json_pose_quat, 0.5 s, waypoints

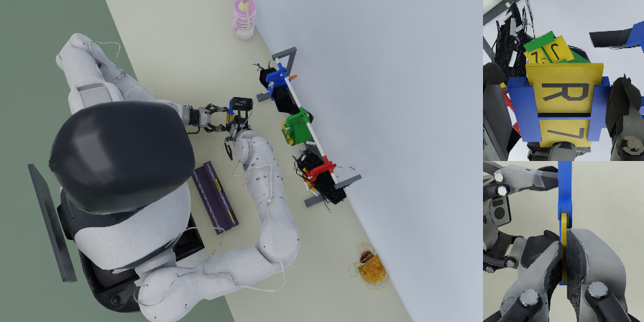R 357 206 167, 2 74 -67, 89 -32 -32, 2. L 342 245 112, 88 -32 -34, 45 76 46, 60. Camera 193 -221 1330, 11 23 -97, 92 -40 1
{"right": {"position": [0.357, 0.206, 0.167], "rotation": [0.340, -0.781, -0.474, -0.222], "gripper": 0.002}, "left": {"position": [0.342, 0.245, 0.112], "rotation": [0.572, 0.341, 0.745, 0.048], "gripper": 0.060}}

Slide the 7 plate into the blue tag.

{"right": {"position": [0.357, 0.198, 0.177], "rotation": [0.339, -0.781, -0.474, -0.223], "gripper": 0.016}, "left": {"position": [0.342, 0.241, 0.116], "rotation": [0.578, 0.341, 0.740, 0.044], "gripper": 0.020}}
